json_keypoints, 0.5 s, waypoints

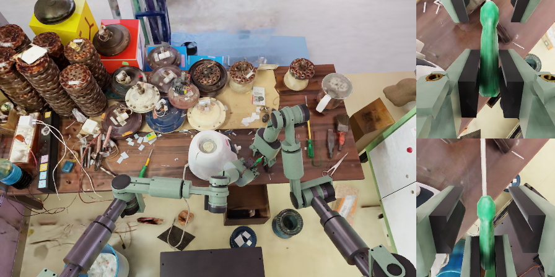R 485 -212 170, -1 0 -100, -78 -63 1, 35. L 452 -172 165, 38 -44 -82, -76 -64 -1, 14. Camera 63 15 1348, 40 -2 -91, -5 -100 0
{"right": {"points": [486.3, -211.8, 289.6, 506.9, -194.6, 169.5, 464.0, -229.3, 169.8]}, "left": {"points": [406.7, -119.6, 263.0, 439.0, -182.8, 164.8, 464.8, -161.1, 165.0]}}

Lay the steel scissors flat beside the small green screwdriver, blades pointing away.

{"right": {"points": [485.4, -213.4, 311.8, 506.8, -195.6, 191.7, 462.4, -231.5, 192.0]}, "left": {"points": [399.7, -109.1, 263.8, 436.1, -168.8, 165.7, 453.1, -154.4, 165.8]}}
